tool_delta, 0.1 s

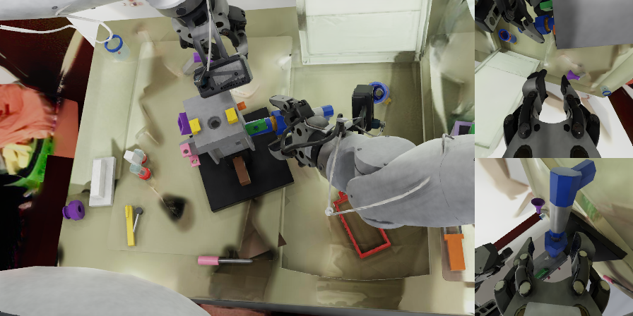R -112 770 343, -62 47 63, -2 79 -61, 72. L -166 650 408, 16 99 0, -97 16 -18, 24. Camera 847, -21 92 34, 97 23 0

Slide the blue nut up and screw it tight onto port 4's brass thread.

R500500500500500500460 L500500500500500500501
